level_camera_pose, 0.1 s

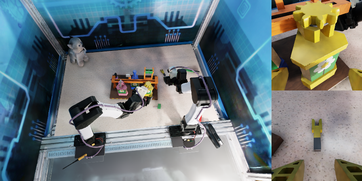R 225 948 614, -32 58 74, 91 -1 40, 35. L 42 877 444, 51 38 77, 84 -2 -54, 73. Camera 982, -2 89 47, 100 2 0
R556737403468558574591499540035 L510719361551538577584498446073

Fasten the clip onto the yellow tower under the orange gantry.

R556736404467558575591499541034 L510719361551538577584499446074
